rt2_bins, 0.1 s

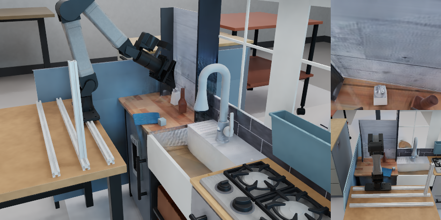R 358 20 103, 84 8 -54, 10 -99 1, 74. Camera -195 -1178 534, 38 84 -38, 91 -41 0

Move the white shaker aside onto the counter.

0 128 128 127 128 128 127 0
